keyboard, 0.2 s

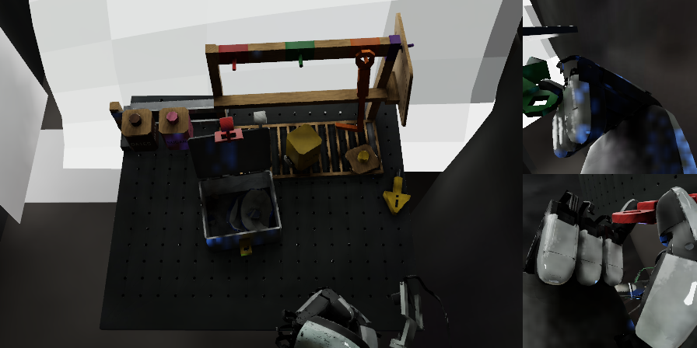R 80 735 134, -7 97 22, 98 11 -14, 17, tips 52 100 73, 53 57 77, 28 80 14, 41 79 -2, 54 79 -14. L 74 925 32, 7 -3 100, 100 0 -7, 18, tips 39 -95 72, 39 -51 74, 23 -73 15, 37 -72 0, 53 -72 -12. Camera 851, -2 90 43, 100 2 0

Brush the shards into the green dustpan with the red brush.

R> r2 s3 x17 L> x18
